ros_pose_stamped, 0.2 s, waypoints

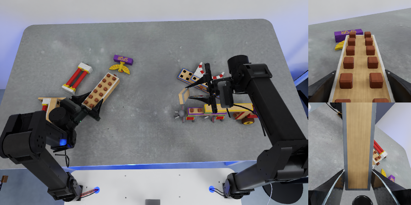R 314 -131 239, 1 94 -35, 81 20 55, 31. L 383 250 62, 83 -53 -19, -54 -84 0, 63. Camera 5 -8 847, 41 0 -91, -1 -100 0
right_pose: {position: {x: 0.3144, y: -0.1311, z: 0.2390}, orientation: {x: -0.376, y: -0.731, z: -0.508, w: 0.258}}
right_gripper: {position: 0.0311}
left_pose: {position: {x: 0.3830, y: 0.2499, z: 0.0624}, orientation: {x: 0.738, y: -0.218, z: 0.613, w: 0.179}}
left_gripper: {position: 0.0632}

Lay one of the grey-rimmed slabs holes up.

right_pose: {position: {x: 0.3144, y: -0.1312, z: 0.2388}, orientation: {x: -0.376, y: -0.731, z: -0.508, w: 0.257}}
right_gripper: {position: 0.0000}
left_pose: {position: {x: 0.3819, y: 0.2540, z: 0.0600}, orientation: {x: 0.737, y: -0.216, z: 0.616, w: 0.175}}
left_gripper: {position: 0.0221}
